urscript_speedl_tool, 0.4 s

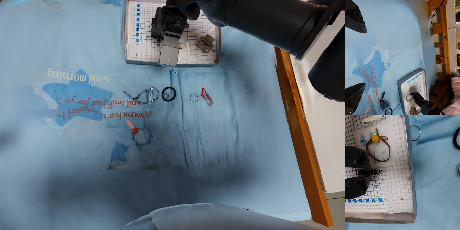R -2 580 431, -18 92 34, -98 -21 4, 12. L -397 400 82, 29 57 77, 94 -4 -33, 92. Camera 680, 7 97 25, 100 -8 0

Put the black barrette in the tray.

speedl(in_tool([-0.003, -0.006, 0.036, 0.01, -0.01, -0.04]), a=5) # right
rq_move(181) # right
speedl(in_tool([0.000, 0.000, 0.000, 0.00, 0.00, 0.00]), a=5) # left
rq_move(0) # left
